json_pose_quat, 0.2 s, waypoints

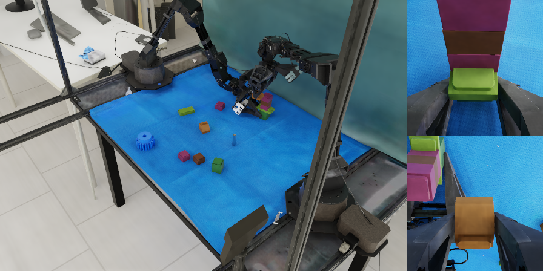R 155 -43 142, -3 12 -99, -96 -28 0, 31. L 211 -23 19, 24 -87 -42, -96 -27 0, 31. Camera -711 -804 891, 48 60 -64, 78 -63 0
{"right": {"position": [0.155, -0.043, 0.142], "rotation": [0.038, -0.800, 0.597, 0.049], "gripper": 0.031}, "left": {"position": [0.211, -0.023, 0.019], "rotation": [0.325, 0.670, -0.511, 0.429], "gripper": 0.031}}

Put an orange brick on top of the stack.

{"right": {"position": [0.198, -0.045, 0.152], "rotation": [0.037, -0.800, 0.597, 0.049], "gripper": 0.017}, "left": {"rotation": [0.328, 0.669, -0.512, 0.428], "gripper": 0.016}}
